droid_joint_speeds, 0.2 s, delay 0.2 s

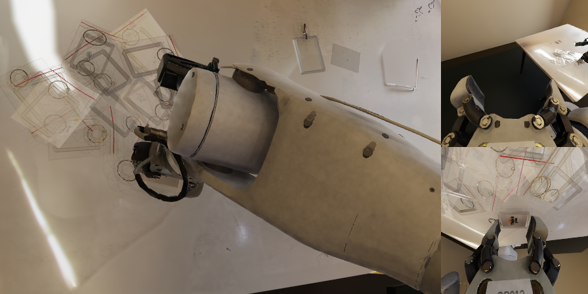R joints 43 -73 -65 -102 89 39 33, 394 -171 42, -1 0 -100, -24 -97 0, 57. L joints 100 -57 -151 -122 0 -31 -81, 355 434 306, 88 -40 -26, -41 -91 1, 126. Camera 298 2 708, 18 -35 -92, -6 -94 35

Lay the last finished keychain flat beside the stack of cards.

[0.51, 0.43, -0.69, -0.09, -0.66, -0.44, 0.44, 0.67, 0.00, 0.00, 0.00, 0.00, 0.00, 0.00, 0.00, 0.00]
